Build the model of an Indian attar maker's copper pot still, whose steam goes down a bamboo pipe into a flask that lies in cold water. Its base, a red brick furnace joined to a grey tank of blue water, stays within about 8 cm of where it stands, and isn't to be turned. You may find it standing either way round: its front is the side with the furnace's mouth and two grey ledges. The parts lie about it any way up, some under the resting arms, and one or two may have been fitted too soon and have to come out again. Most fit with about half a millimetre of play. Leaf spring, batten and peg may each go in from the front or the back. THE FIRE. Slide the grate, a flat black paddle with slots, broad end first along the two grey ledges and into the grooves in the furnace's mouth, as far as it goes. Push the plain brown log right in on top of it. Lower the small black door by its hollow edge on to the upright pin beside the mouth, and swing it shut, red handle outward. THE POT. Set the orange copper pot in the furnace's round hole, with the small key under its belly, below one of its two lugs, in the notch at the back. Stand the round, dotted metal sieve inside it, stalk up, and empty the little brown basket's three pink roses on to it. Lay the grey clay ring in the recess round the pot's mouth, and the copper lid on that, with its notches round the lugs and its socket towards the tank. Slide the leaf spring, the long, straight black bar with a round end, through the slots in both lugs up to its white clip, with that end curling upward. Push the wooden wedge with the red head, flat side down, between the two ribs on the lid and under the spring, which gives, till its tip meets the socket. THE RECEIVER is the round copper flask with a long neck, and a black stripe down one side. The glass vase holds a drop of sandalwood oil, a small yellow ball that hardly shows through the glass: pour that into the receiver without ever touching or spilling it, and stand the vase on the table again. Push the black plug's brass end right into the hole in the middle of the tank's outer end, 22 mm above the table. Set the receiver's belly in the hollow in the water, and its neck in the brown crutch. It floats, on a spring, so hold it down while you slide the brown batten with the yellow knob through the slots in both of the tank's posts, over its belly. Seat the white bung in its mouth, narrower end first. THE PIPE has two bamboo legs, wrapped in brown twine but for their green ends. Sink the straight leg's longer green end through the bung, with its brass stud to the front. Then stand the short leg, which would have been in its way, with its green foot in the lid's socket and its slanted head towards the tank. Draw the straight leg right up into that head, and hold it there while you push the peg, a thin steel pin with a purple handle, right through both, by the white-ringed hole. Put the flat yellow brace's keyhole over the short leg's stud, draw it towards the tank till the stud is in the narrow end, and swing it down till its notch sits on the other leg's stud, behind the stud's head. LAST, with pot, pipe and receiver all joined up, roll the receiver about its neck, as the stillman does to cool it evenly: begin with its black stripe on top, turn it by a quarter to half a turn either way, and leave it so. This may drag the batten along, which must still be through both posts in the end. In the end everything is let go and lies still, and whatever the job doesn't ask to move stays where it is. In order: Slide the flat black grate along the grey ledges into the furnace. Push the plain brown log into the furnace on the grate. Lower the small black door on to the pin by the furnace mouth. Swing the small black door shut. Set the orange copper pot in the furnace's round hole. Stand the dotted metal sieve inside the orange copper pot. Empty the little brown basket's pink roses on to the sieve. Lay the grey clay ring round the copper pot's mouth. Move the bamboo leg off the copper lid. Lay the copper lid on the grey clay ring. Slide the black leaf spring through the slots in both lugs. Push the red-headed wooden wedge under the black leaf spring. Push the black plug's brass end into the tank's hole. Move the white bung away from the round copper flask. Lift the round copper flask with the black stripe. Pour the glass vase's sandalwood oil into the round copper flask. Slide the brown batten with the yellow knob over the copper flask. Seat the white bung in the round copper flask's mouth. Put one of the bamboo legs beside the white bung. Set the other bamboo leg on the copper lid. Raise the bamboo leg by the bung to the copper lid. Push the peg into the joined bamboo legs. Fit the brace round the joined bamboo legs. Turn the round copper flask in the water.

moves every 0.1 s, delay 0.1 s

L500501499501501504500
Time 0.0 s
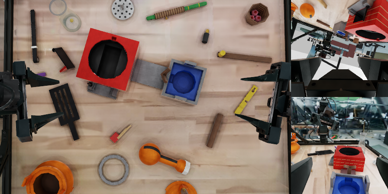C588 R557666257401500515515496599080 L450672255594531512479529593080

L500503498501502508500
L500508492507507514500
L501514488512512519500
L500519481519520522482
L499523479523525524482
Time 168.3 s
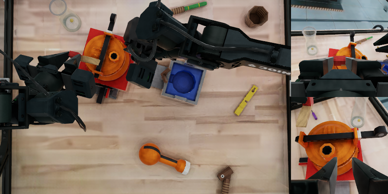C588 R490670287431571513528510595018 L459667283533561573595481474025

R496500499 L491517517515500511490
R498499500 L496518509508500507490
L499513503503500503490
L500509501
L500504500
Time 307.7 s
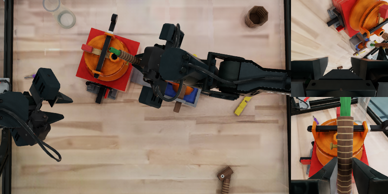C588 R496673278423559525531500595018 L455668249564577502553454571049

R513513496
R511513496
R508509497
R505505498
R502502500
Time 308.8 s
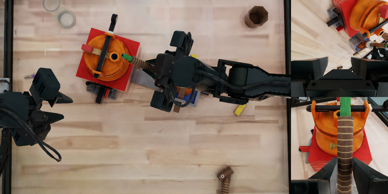C588 R502679276423558525531500595019 L455668249564577502553454571049

R500500500500500500507
hold
hold
hold
R505496498
R510493496
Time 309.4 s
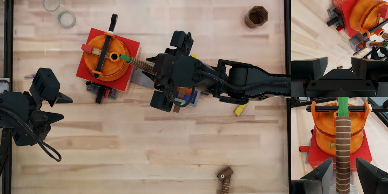C588 R502678276423558525531500595029 L455668249564577502553454571049

R513491495
R514492495
R511494497
R507497497
R503499498
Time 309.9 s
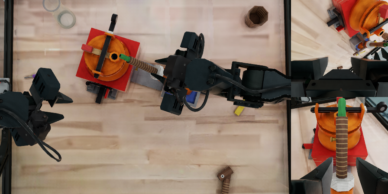C588 R508674275423558525531500595029 L455668249564577502553454571049

hold
hold
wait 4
R503498497500499499500
R507494492500497498500
R513498477501489494500
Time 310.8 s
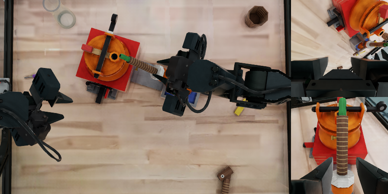C588 R509673274423559525531500595029 L455668249564577502553454571049

R518504464502483491500
R524513450504476488500
R529519443504472486500
R532521442504469486506
R532522442503468487506
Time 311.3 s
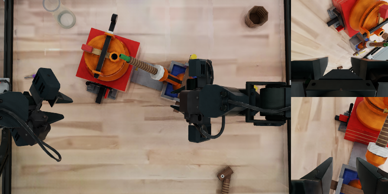C588 R521678252430572501494493600029 L455668249564577502553454571049

R533521442503467488506
R534521442503466488500
R535520442502466489500
R536519443501465490500
R537520444501465489500
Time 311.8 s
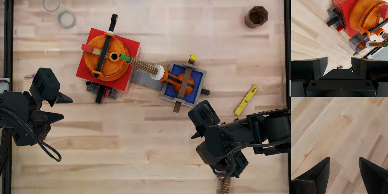C588 R540689221459585468435497576036 L455668249564577502553454571049

R537518445500465490500
R535519448499467491500
R534521450499468492500
R527522460499475494500
R521522470499481496500
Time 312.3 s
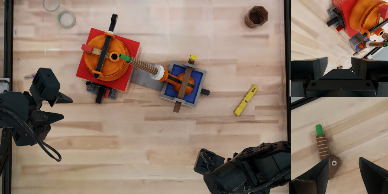C588 R556698198492589455406508534036 L455668249564577502553454571049

R512519480500488497500
R507517487500493498500
R503512492500496500500
R502508495
R501503498
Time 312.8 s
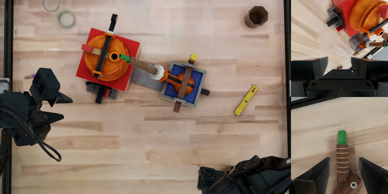C588 R561706190502589454402512518036 L455668249564577502553454571049

hold
hold
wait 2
R500506497
R500511494499499499500
R500515493
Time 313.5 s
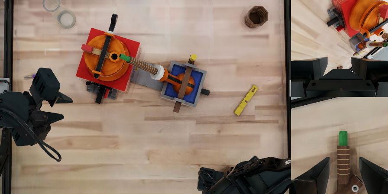C588 R561709188503589454402512517036 L455668249564577502553454571049

R500516492
R500512494
R500507496
R500503498500500500464
R500501500500500500464
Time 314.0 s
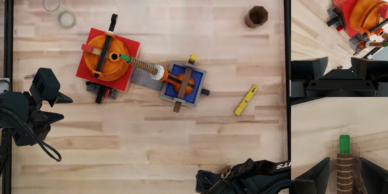C588 R561714186504588453402513517030 L455668249564577502553454571049

R499499500500500500477
R500499500500500500484
R500499499500500500484
R500500500500500500484
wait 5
R500494500 L504498497497501501500
R500487500 L509495494494502501500
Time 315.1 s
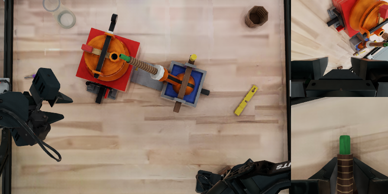C588 R561714186504588453402513517017 L456668249563577501554455571049

R493475502498496507490 L519489489488504503500
R486467504495492513490 L527484485483506504500
R474467508493485525490 L538478480476508505495
R465471511492481534490 L545475477471510505495
R461475514495479541490 L549471476469512505494
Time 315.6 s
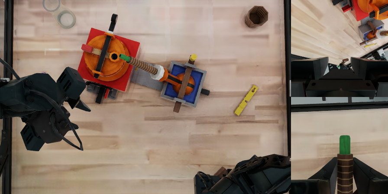C588 R552700189487582445401483499018 L472660241557576468564484575045

R460477516498479543490 L549470477468513504500
R461478517502481544490 L546474478470513503500
R462478517505482545490 L542478478472513503500
R464477517509484544490 L532489478480512502500
R464477518511485545490 L524497478487510501500
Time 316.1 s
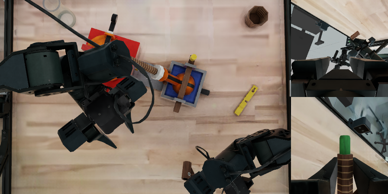C588 R534689195455563436438427471018 L493650232544554428577519561043

R465476518514487545490 L515504481494507501500
R466477518516489544490 L509505484497505501500
R467476518518491544490 L504504490499503500500
R468476519520493544490 L503502493
R470478518521495541490 L501502498
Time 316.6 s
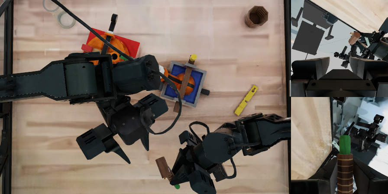C588 R517678204431534436511418444018 L499651224535548420582525551043

R472479516521497538490 L500501499
R477483512518499531490
R481486509515499526490
R484491504510499518490
R485493501508499514490
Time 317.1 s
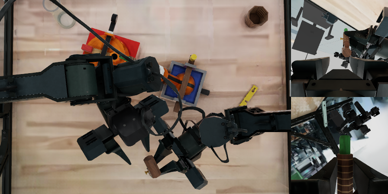C588 R505670210421510439552457426018 L499652223535548419582525551043

R490496498504499507490
R494499497502500503490
R497499497
hold
hold
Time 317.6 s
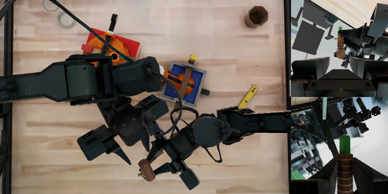C588 R501669209421506439556465425018 L499652223535548419582525551043

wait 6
L503503496500501501500
L506506491
L507508487
L508510485
L506508489
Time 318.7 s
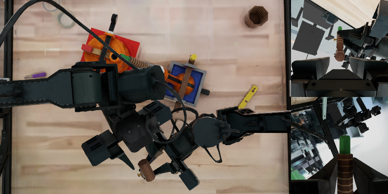C588 R501669209421506439556465425018 L501654220535548419583525550043

L503505493
L501502498500500501460
L500501499500501500460
L501500500500501500470
L501501500500500500479
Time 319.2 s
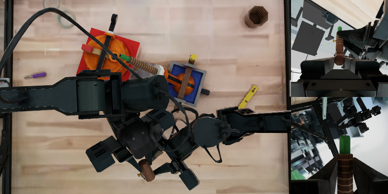C588 R501669209421506439556466425018 L502655217534548419582526550022

L500501499500500500479
L499501499500500500479
hold
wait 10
R500500501500500500514
R500500500500500500511
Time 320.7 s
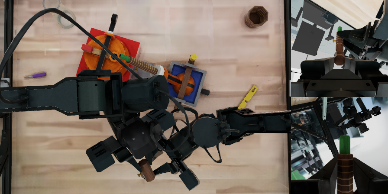C588 R501669209421506439556465425018 L502655217534548419583526550022

R500500500500500500509
hold
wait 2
R504500503
R507499506
R513501509
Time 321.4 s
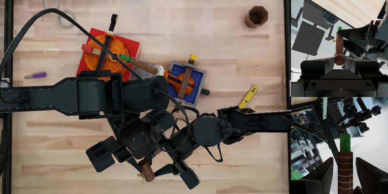C588 R502669210421506439556465425028 L502655217534548419583526550022

R517500512
R516501510
R512500509
R507499506
R504500503
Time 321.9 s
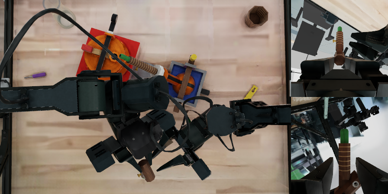C588 R508669215421506439556465425028 L502655217534548419583526550022

R502501501
hold
hold
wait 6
R504496501 L499498505501499500490
R509492501499499501500 L498497511501497500490
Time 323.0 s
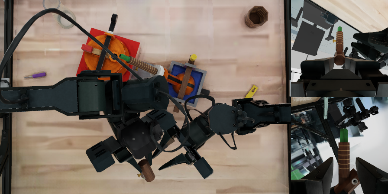C588 R509669216421506439556465425028 L502655217534548419583526550022

R521487501495495499500 L495493524503493500490
R531483500492492498500 L492490534505490500490
R531486503487492492500 L487488546508487501490
R526492508484493486500 L482487554510485500490
R515497518479497476500 L480489560513483500490
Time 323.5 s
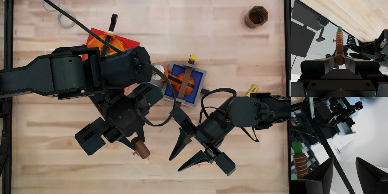C588 R521662217427502431560452435028 L498651233545555430574521564022

R508500524476500469500 L480490561514482500490
R502502530474504465500 L482492562515481502490
R499501534473507464500 L483492563514480503490
R499501536473509464500 L485494558512481504490
R499500536472510465500 L487496554509482505490
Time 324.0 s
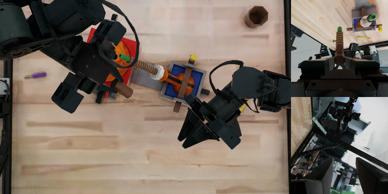C588 R523661231427512433517408465028 L488646263561570462549505587022

R499499536472512466500 L490502543506485505490
R500497536471513467500 L491507534504487504490
R501496536471515468500 L495513520502492503490
R501497536470515469500 L497515511501496501490
R500496537470517470500 L499511504
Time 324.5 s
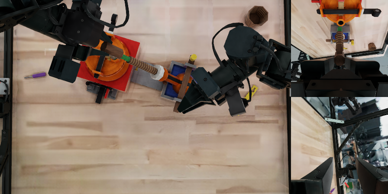C588 R522660249424525440458410515028 L483648281562576481530499595022

R500497537470518470500 L499507502
R496498539470519471500 L499503500
R492501542471520472500
R482508545474521474500
R475513549478522475500
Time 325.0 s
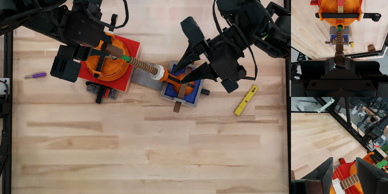C588 R519660270422537450438461568028 L482651281562576482529499596022

R470520544485518481500
R468524538490514485500
R472524528495510490500
R477520522498507493500
R483516514500504496500
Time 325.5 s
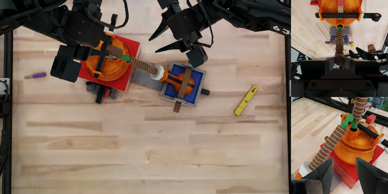C588 R505671288423551462452492588028 L482651281562576482529499596022

R486512510501503497500
R492508506
R495504504
R498502501
hold
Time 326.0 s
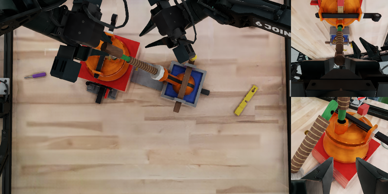C588 R500676292423554465455493589028 L482651281562576482529499596022

hold
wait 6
L501499501
L501496502
L501499500
L500504499
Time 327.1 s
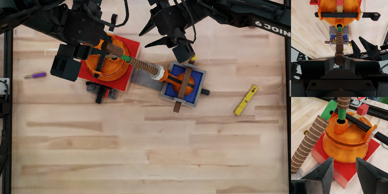C588 R500676292423554465455493589028 L483650282562576482529499596022

L500508500
L500508500
L500507500
L501505500
L500503500
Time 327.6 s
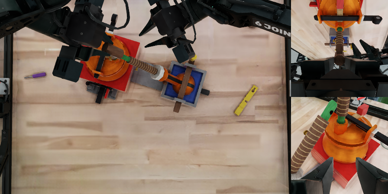C588 R500676292423554465455493589028 L483654281562577482529499596022

hold
hold
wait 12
L500504500
L500509500
L500508500
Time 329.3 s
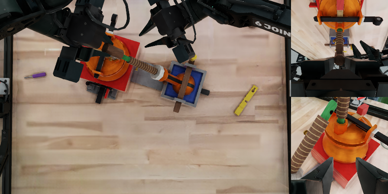C588 R500676292423554465455493589028 L482655281562576482529499596022

L501507501
L500502501
hold
hold
hold
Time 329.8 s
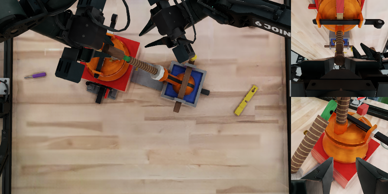C588 R500676292423554465455493589028 L483657281562576482529499596022

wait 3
R501497499497502500500
R502495499495505500500
R502492494487509501505
R501491490481513502505
R503490486474515502509
R505488484471515502506
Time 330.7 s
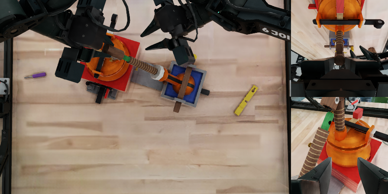C588 R501673289418546467469512594033 L483657281562576482529499596022

R505490484474511502500
R504493486478508502500
R498498488485504501500
R493501489490501501500
R493503493495499500500
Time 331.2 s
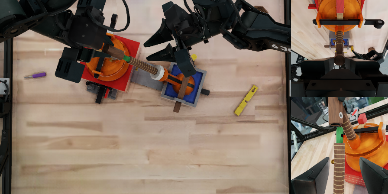C588 R501670282412531466483547587037 L483657281562576482529499596022

R495504496
R498502499
hold
hold
hold
